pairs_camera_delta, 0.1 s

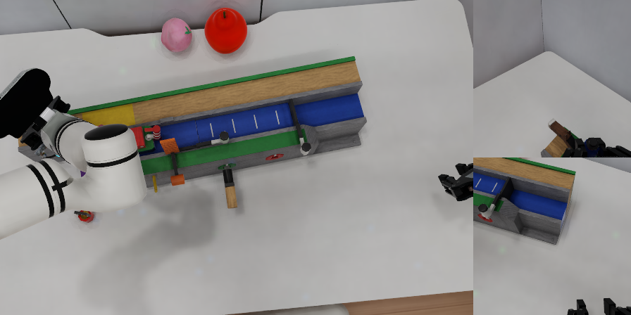R 346 28 778, -18 -6 98, 85 -50 13, 28. L -326 -65 802, -58 -20 79, 56 -80 21, 17. Camera 932, 0 -25 -97

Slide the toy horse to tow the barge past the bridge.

R: position x=+0 y=+0 z=+0 rotation rx=+0.1 ry=+0.0 rz=-0.1 grip=-1 | L: position x=-11 y=+1 z=-1 rotation rx=+0.1 ry=-0.3 rz=+0.0 grip=-17
